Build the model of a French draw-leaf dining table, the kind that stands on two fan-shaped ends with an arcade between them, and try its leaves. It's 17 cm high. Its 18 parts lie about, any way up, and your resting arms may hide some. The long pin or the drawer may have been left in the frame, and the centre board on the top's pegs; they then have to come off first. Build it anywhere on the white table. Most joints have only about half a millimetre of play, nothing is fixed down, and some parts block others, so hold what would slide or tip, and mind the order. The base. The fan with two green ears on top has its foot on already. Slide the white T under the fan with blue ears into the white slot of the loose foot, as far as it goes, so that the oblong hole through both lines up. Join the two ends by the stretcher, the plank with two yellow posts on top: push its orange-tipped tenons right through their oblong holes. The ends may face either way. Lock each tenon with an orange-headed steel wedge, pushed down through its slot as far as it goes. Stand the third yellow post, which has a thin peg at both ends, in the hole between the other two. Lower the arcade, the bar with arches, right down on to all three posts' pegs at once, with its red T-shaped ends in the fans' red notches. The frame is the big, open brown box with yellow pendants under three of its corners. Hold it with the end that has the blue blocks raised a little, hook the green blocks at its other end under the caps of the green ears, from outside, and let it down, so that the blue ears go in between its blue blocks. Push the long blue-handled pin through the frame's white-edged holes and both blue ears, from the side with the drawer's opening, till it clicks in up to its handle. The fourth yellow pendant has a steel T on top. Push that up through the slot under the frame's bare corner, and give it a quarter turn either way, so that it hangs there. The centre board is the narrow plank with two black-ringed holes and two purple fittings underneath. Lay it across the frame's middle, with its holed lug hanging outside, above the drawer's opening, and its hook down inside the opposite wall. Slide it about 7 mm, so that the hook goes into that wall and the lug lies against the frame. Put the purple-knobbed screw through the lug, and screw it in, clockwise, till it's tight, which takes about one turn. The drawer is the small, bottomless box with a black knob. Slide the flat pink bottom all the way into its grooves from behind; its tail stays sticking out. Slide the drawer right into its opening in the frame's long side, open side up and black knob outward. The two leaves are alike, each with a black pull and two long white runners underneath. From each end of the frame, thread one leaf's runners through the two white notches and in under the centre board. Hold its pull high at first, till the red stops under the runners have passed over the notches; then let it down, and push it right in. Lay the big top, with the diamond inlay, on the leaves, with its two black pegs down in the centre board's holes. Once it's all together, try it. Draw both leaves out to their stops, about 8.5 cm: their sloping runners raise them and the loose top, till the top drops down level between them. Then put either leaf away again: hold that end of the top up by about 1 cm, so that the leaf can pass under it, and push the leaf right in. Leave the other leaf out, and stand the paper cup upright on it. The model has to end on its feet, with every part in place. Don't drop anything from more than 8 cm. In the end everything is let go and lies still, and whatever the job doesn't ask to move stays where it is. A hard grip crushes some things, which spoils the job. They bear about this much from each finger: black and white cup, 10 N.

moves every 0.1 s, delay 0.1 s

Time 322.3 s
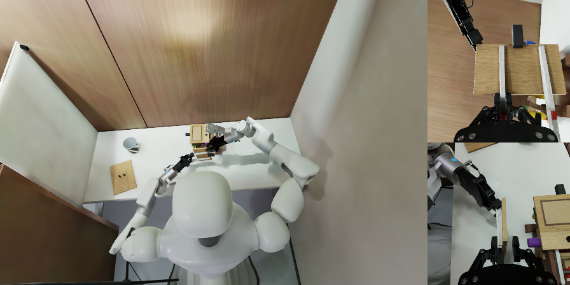C559 R483774400425566500503503600022e587726343 L464788401572489569519598496007e390790280

R495505501
R496504501
R497503501
R499502501500500500477
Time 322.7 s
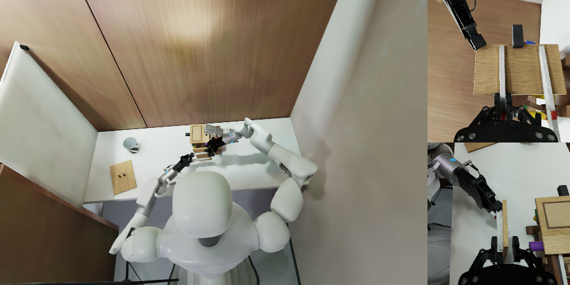C559 R481775400425566500503503600022e586726343 L464788401572489569519598496007e390790280

R500501501500500500477
R500501500500500500488
R500501500500500500494
R500501500500500500494
